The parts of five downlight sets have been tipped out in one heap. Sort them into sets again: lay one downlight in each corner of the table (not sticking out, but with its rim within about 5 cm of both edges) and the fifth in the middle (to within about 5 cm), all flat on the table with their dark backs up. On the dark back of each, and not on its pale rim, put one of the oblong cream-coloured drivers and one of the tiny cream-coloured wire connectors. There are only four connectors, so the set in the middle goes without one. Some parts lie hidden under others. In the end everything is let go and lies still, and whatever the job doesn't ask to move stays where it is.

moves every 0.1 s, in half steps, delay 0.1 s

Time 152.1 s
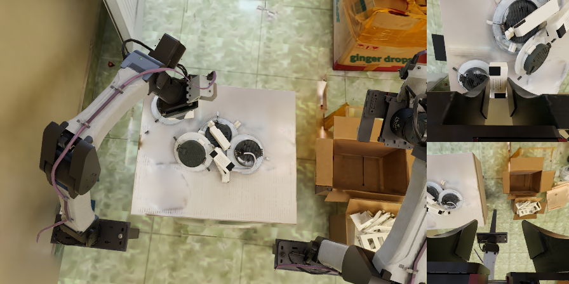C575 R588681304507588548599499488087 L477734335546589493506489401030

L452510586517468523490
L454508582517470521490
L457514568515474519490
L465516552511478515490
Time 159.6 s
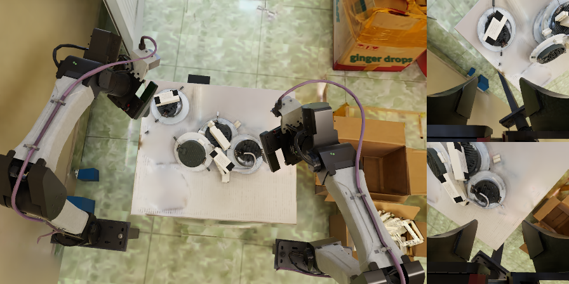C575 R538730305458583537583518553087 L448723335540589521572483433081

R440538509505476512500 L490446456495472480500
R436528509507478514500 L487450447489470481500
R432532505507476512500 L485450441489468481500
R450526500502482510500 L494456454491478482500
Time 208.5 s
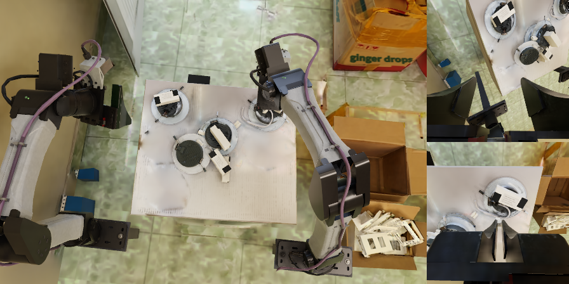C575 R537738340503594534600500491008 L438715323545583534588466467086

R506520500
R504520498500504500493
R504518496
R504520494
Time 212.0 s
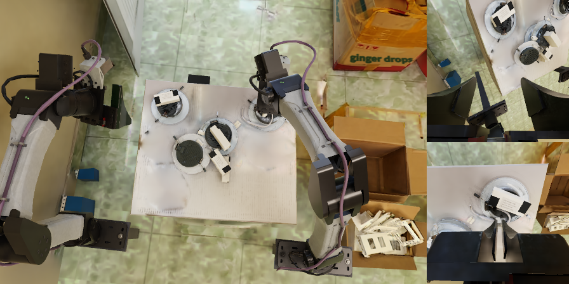C575 R537744339503594533600500490008 L438715323545583534588466467086

R502500506
R507500514
R509500520
R509496526504500500494
R507490524
R505486522506500502494
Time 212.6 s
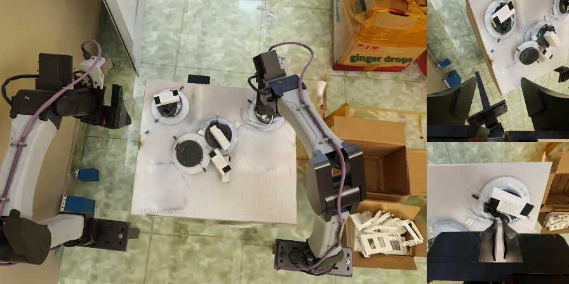C575 R537747339504595531600499490008 L438715323545583534588466467086

R505486520506500502514
R505486518506500502509
R507486518506500502507
R507486518
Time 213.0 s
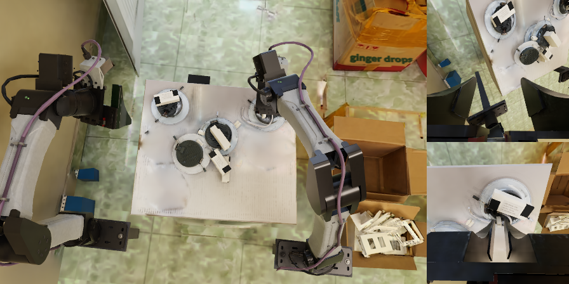C575 R537747340503595532600500490017 L438715323545583534588466467086

R507486516
R507486514
R507486514
R510468505500500500500 L518500491506512504500
R512450497498500498500 L535498482512524505500
R516420495500498500512 L545500476518534509500
R520400493504498504512 L543504476525538513500
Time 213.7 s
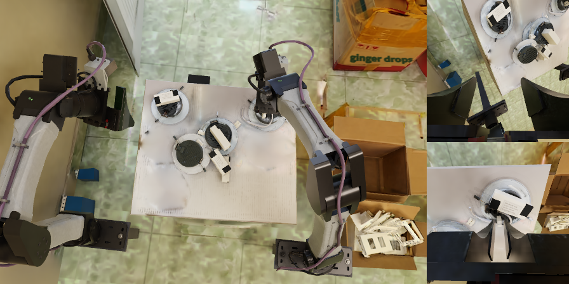C575 R537744340504595531600499490021 L443714321547582532585467459087

R520402491506498504508 L527506489525532513500
R535402470509492512511 L522514495525530515500
R546402454511486519510 L524520499525532517500
R543416448509484522506 L522520499523528515500
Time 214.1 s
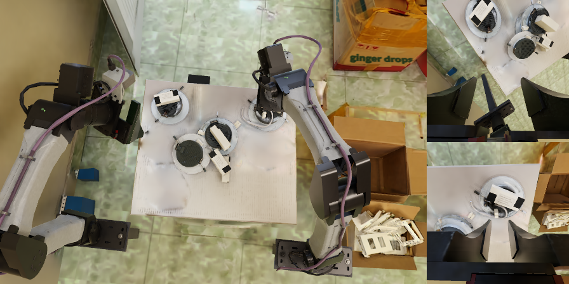C575 R541736337502594533600501491038 L448716317549582530578474443087

R543424444509482524516 L520518501525528515500
R535430444511478525516 L518518505525528513500
R537432436511476525510 L520520503525530513500
R524438457513480521500 L514516507521522511500
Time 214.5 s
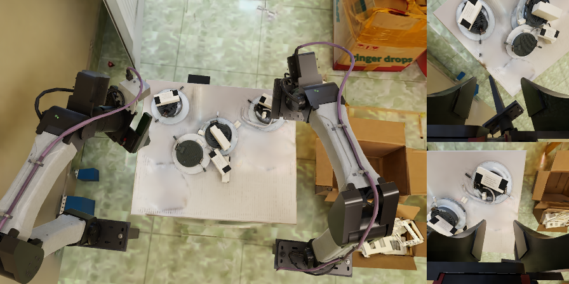C575 R550729328492594534599510495054 L452719314549582528570482430087

R522434457513480521517 L514516505522524509500
R521438447509478524517 L518516505522526509500
R529436431507478526510 L526520501525530511500
R525442441507482522500 L520514505520524509500
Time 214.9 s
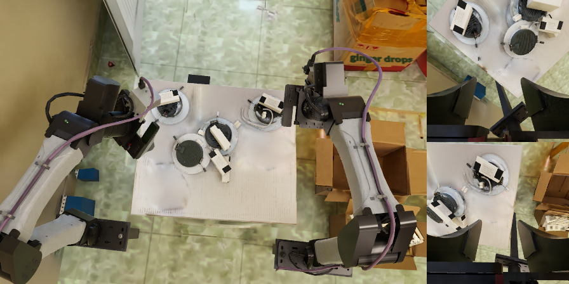C575 R554723323484591538599517500070 L455722313550582527562488423087

R525440441511480523514 L522518505522526509500
R529442438513476525514 L526522505525530511500
R525450441511478523509 L526522501523530511500
R527462447513480521500 L532528498525534511500
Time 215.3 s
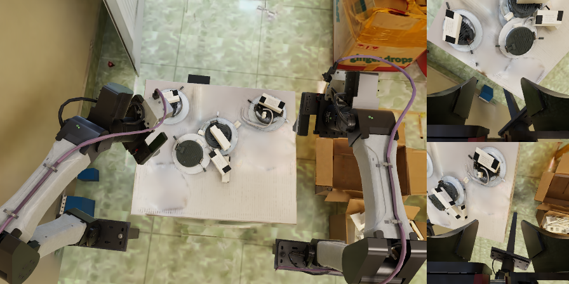C575 R564716316475587541596526504084 L460726310551583524549495413087

R520480451515476521500 L536532502527538513500
R506488460511478517500 L542544496527544515500
R497482472511482513500 L546550496527548517500
R483474485511484511500 L546554498527548517500
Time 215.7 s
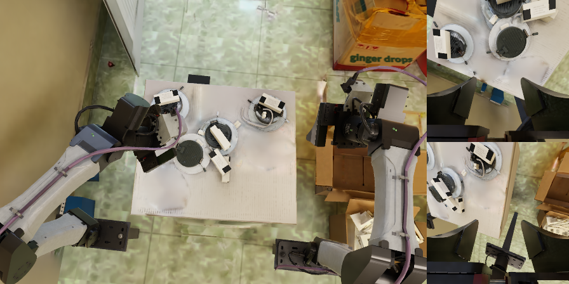C575 R569717311469585542595531508084 L466730307552583521530505405087

R479472487510488509500 L542550500527546517500
R483472487508490510500 L530536507525534513500
R485474487508492508500 L526528509522528509500
R485474487508492508500 L522528509520524509500
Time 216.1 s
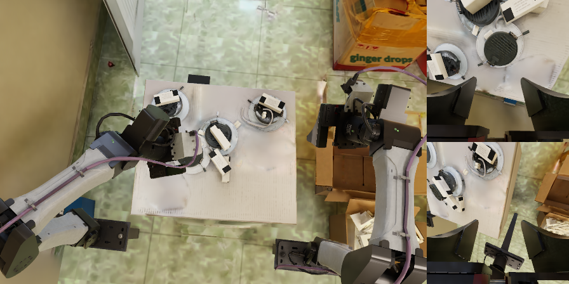C575 R569717311467585542594532510084 L472736305551584518510514402087

R485474487508492508500 L522530507518524509500
R485474487508492508500 L518528507516520509500
R485474487508492508500 L512528509512514505500
R485474487508492508500 L511528511510510504500
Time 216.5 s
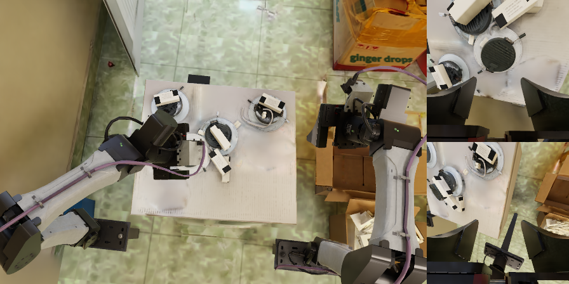C575 R569717311467585542594532510084 L475738304551584517501519402087

R485474487508492508500 L509530512506508504500
R487478489506494508500 L508526510506506502500
R490486491502496506500 L506524510504506500500
R494496494 L506522508
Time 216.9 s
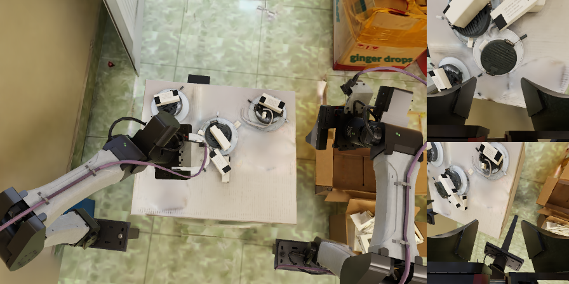C575 R567713310463582544593534515084 L476740305551584517499520402087

L506520508
L504518506
L504516504
L502516502
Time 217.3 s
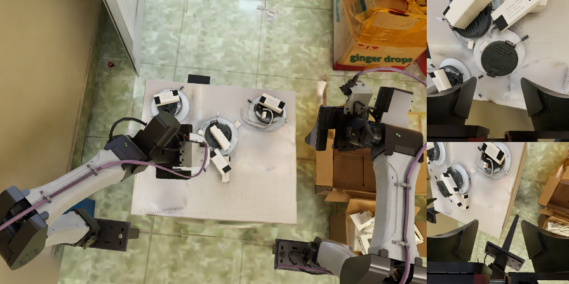C575 R566713310463582544593534515084 L476741305552584517498521402087

L502516502
L502516502
L502516502
L504516502
L502516502
L502516502
L502516502
L502516500
L504516500
L502512500
L502508502
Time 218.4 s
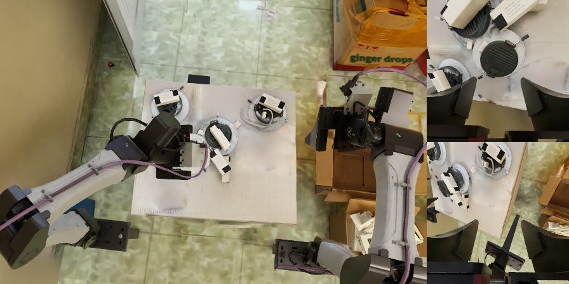C575 R566713309462582543593535515084 L476742305552584517498521402087

L502508502
L504508502
L504508502
L502508502
L502508502
L502508502
L502508500
L502508500
L502508500
L502506500
L502506500
L506516500
L512528497
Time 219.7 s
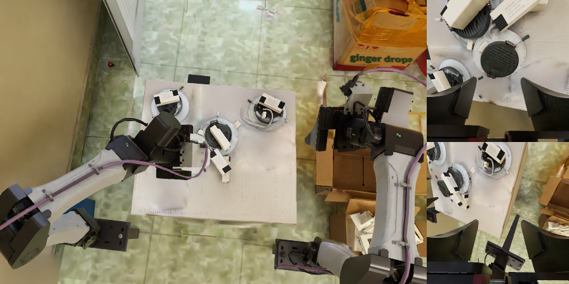C575 R566713309462582543593535515084 L476742306552584517497522402087

L514538499500500498500
L516540501
L524530503
L532522504
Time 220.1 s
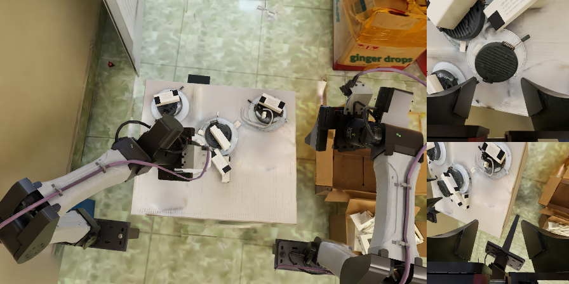C575 R566713309462582543593535515084 L477748305551584516496521402087

L542508508506496496500
L545498516506492494500
L543490522508490494500
L541484524508492494500
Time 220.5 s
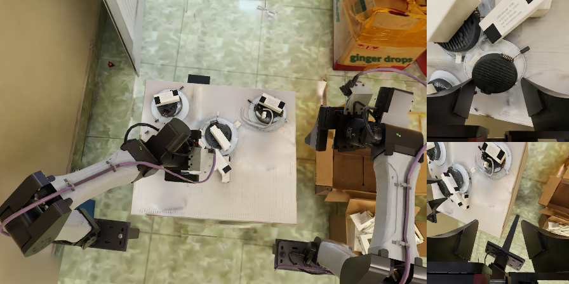C575 R566713309462582543593535515084 L482751305552584516496521402087

L537480524508492494500
L531482522508492496500
L523484521508492496460
L519484521506494498460
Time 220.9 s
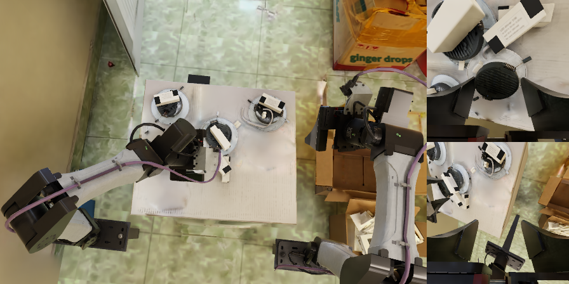C575 R566713309462582543593535515084 L485751305553583517496522403076

L517484519506494498460
L517484519506494498460
L515484517506494498460
L499472520504494500490
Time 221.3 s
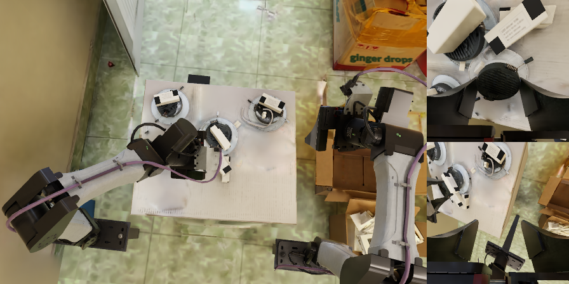C575 R566713310462582543593535515084 L485751306553583517497522403077

L485462525502494502490
L480432531504498500490
L482404535506500496490
L483396515504508496490
L483402489500516500490
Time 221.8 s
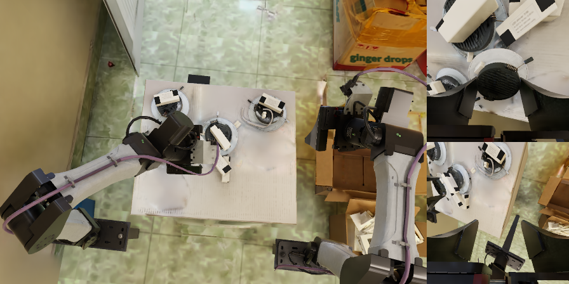C575 R566713310462582543593535515084 L482743310551584519498523403077

L468444452493526510490
L454480428487532519490
L454496428485530519490
L452502424485530519490
